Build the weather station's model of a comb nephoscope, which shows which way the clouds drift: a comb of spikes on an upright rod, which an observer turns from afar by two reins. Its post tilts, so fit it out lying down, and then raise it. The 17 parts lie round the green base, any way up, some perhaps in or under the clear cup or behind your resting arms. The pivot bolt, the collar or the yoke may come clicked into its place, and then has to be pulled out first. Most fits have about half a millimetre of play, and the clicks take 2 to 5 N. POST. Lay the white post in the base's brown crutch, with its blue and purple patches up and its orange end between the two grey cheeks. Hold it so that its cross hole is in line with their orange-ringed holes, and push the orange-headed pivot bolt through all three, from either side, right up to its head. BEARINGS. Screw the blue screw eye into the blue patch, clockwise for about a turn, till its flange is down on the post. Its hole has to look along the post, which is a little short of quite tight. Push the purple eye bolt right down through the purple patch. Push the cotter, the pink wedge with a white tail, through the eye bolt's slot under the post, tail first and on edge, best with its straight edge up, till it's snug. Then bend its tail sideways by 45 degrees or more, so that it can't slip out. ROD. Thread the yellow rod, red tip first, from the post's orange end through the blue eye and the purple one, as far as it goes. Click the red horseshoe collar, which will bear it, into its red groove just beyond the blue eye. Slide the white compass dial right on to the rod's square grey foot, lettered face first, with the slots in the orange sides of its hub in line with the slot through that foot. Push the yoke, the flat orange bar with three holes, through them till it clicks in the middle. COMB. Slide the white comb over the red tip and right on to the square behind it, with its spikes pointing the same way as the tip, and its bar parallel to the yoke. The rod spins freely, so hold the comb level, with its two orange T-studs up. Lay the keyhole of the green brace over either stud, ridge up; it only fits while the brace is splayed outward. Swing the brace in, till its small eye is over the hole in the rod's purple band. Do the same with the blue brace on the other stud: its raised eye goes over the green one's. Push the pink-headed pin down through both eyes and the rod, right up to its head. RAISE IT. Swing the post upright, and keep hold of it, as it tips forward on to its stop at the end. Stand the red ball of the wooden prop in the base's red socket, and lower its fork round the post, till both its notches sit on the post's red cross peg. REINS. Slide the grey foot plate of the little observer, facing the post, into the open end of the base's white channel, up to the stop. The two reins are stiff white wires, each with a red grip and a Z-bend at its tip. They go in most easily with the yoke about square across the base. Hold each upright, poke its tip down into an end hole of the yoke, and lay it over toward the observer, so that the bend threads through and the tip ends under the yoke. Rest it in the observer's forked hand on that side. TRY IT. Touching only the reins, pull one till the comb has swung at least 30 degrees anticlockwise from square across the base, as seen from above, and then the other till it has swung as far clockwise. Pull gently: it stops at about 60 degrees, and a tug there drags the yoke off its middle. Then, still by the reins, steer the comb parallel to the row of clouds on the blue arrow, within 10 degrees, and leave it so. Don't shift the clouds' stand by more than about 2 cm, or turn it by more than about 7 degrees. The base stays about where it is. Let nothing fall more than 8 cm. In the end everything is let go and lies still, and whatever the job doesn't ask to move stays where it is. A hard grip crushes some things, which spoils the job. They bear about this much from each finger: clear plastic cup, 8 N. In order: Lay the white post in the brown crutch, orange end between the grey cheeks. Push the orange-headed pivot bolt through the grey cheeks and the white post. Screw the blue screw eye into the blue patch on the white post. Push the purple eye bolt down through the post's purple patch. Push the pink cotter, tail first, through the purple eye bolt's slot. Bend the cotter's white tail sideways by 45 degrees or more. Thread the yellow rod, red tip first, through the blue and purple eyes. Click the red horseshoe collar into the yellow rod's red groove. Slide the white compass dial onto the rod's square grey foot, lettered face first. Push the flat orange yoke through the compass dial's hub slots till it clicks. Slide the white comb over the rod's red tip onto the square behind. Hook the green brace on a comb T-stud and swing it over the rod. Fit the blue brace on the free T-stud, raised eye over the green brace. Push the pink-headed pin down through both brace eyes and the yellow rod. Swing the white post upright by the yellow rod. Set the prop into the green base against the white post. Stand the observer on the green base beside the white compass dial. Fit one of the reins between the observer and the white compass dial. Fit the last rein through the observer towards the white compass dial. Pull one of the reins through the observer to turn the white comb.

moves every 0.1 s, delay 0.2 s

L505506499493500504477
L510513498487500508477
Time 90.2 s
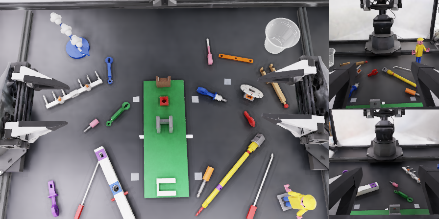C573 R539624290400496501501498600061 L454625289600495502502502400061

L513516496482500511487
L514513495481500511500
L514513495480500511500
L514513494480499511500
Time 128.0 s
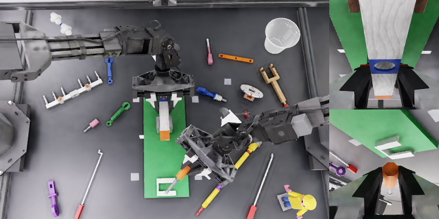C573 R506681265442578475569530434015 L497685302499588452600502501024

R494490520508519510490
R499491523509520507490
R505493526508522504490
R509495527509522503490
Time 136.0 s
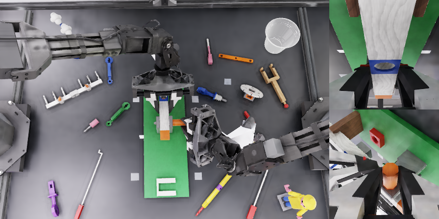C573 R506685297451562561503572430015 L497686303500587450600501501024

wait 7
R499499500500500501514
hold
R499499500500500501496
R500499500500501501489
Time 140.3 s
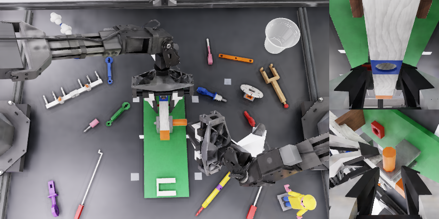C573 R510680291451562561503572430023 L497686303499587451600502502028

hold
hold
L501499500500500499508
L501500500500500500508
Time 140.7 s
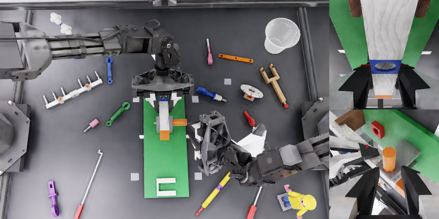C573 R510680291451562561503572430023 L497686303499587451600502502025

hold
hold
hold
hold
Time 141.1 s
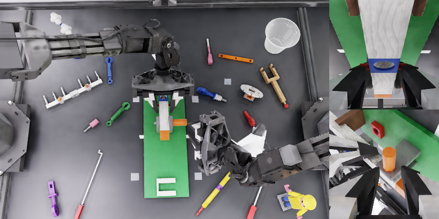C573 R510680291451562561503572430023 L497685303499587451600502501032

L499496503
L499492505
L499486509
L499482513
L499478516
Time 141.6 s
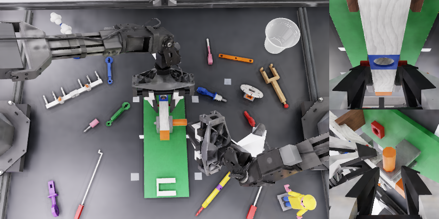C573 R510680291451562561503572430023 L497684303498587450600502500033

L499473520
L499478516501497499500
L499486512501497499500
L501491507
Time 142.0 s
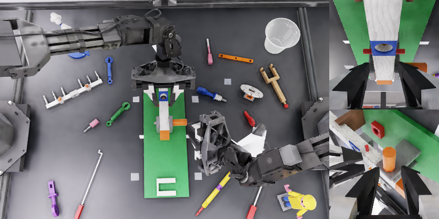C573 R510680291451562561503572430023 L497679306497587450600503499033

L500493506
L500494506
L499494506
L500494505
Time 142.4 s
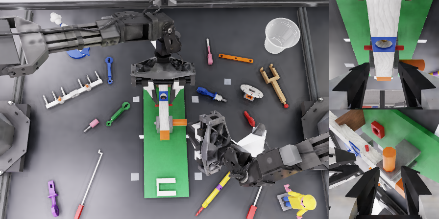C573 R510680291451562561503572430023 L497677307498587450600503500033

L500496504
hold
hold
hold
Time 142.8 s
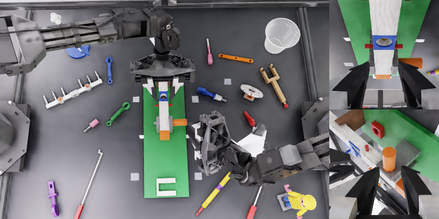C573 R510680291451562561503572430023 L497676308499587451600502502033

hold
L506497502502493501489
L511495505504486503489
L515492507505482503493
L516492506506482503500
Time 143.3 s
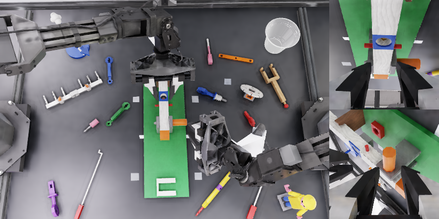C573 R510680291451562561503572430023 L498675309500588452600504508026

L517492506506482503500
L518492504506482503500
L518494502506483503500
L518496501507483503500
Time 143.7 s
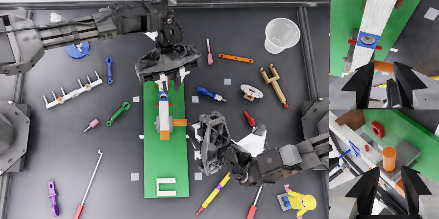C573 R510680291451562561503572430023 L503673313507591459594507533022

L518501501506483503500
L518505502506483503500
L518511503506483504500
L518518502505483505500
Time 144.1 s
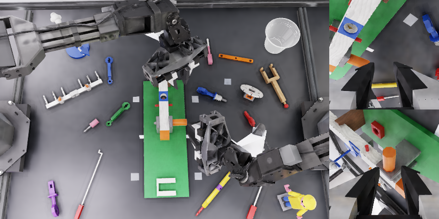C573 R510680291451562561503572430023 L509670316513594469583507556022

L518524502505483505500
L518526501505482505500
L517526501505484504500
L515524500505487504500
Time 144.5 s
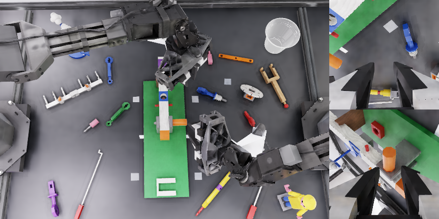C573 R510680291451562561503572430023 L515673319515597479566506575022

L512521499504490504500
L508517497502494503500
L506516497502496502500
L506515497502496502500
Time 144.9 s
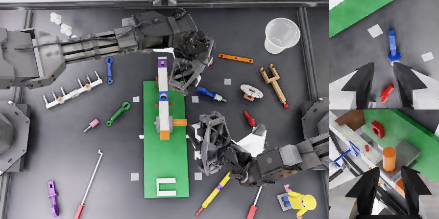C573 R510680291451562561503572430023 L520677321515598487551503586022

L506516497502495503500
L507515496502495503500
L507516495502495503500
L505515496501496503500
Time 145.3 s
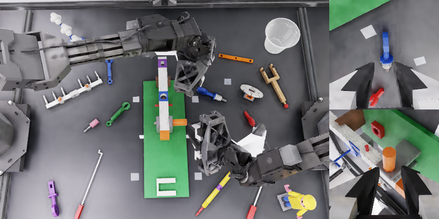C573 R510680291451562561503572430023 L522679322515598491544501590022

L503514494
L502512494
L501511494
L500511494
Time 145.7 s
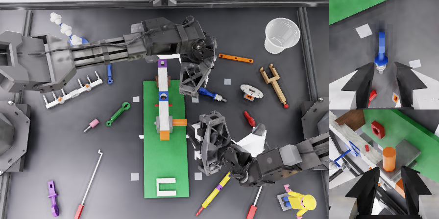C573 R510680291451562561503572430023 L524681323515599493538501592022

L500510494
L500510494
L501508494
L500505497
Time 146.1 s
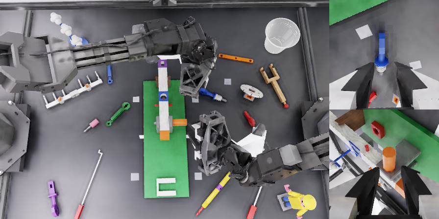C573 R510680291451562561503572430023 L524682323514599493539501592022

L500502499
hold
hold
hold
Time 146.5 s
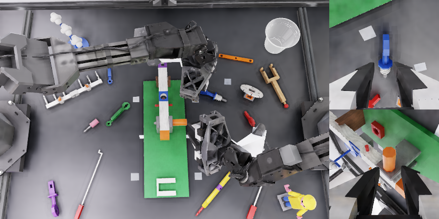C573 R510680291451562561503572430023 L524683321513599493539501592022

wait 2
L502510500
L504520502
L505524502
L505521501
L504516501
L503512500
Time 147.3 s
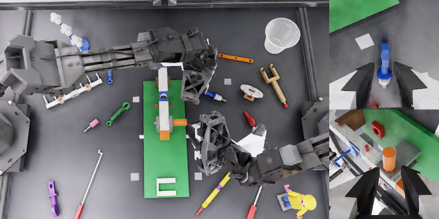C573 R510680291451562562503572430023 L525690322512599493539502592022

L503508500
L502506499
L502503499
hold
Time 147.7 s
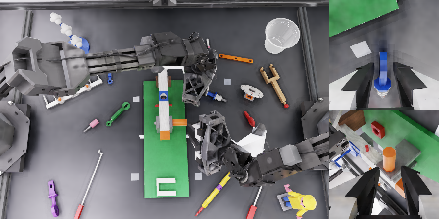C573 R510680291451562562503572430023 L526694322512599493539502592022

hold
hold
L501499499500501500478
L501499499500501500478
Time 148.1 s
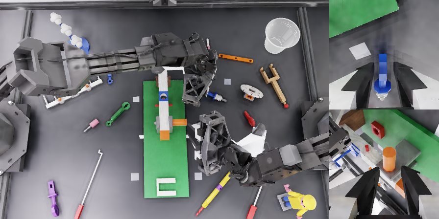C573 R510680291451562562503572430023 L526695322512599493539502592022

L500499500500501500491
L499500500500500500493
L500499500500500500493
L500499500500500500493
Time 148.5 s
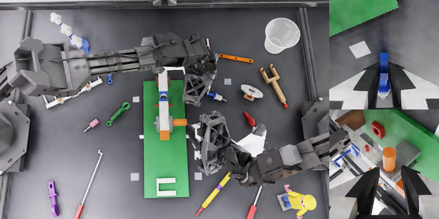C573 R510680291451562562503572430023 L526695322512599493539501592008

L500492500
L500486500
L500478500
L501471500
L502467500
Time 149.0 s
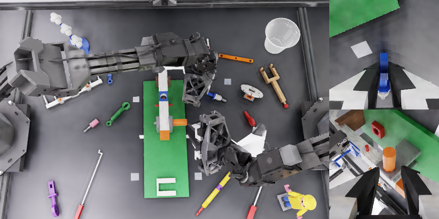C573 R510680291451562562503572430023 L525694321511599493540502592008

L503465501
L503474501
L503481501501499497493
L502486501
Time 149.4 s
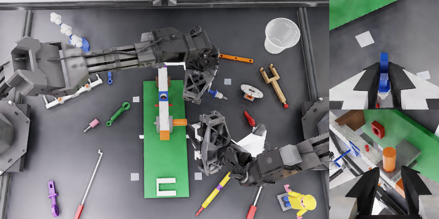C573 R510680291451562562503572430023 L525688321510599492540503591008

L502487501
L502487501
L501488500
L501491500
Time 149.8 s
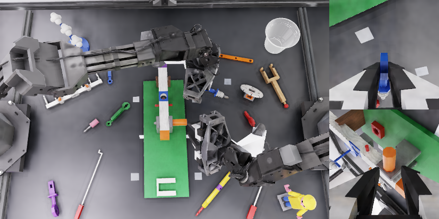C573 R510680291451562562503572430023 L526686321511599492540502592008

L500496501
hold
hold
hold
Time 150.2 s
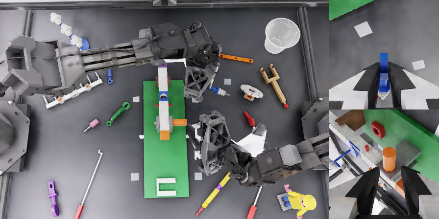C573 R510680291451562562503572430023 L526684322513599493540501592008

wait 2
L491493499506505502493
L483485499511509504493
L478479496514513505493
L476477495516514506493
L475478496517514506493
L474480497517515506493
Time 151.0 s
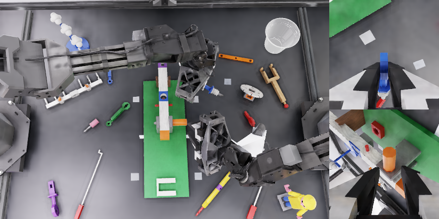C573 R510680291451562562503572430024 L521678321509600505549492587008

L474480499516515506493
L474480499517514507493
L474481499517514507493
L474481498517515507493
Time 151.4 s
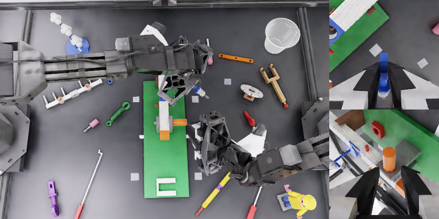C573 R510680291451562562503572430024 L512670319505597523563479574008

L474481499517515508493
L474482499517514508493
L476484500517514508493
L477485499517515508493
